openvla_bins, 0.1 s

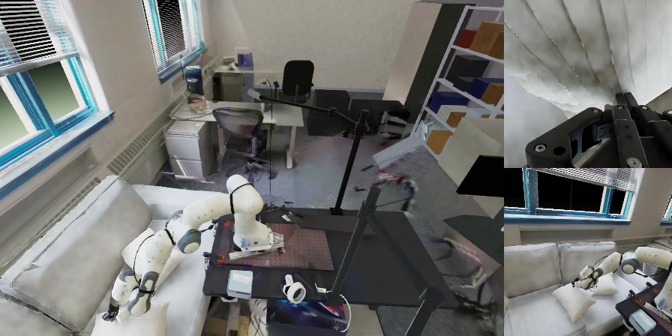R -736 795 1283, -41 83 37, -47 15 -87, 0. Camera 1506, 0 -81 -59

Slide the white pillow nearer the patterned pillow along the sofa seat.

137 128 126 129 130 125 0
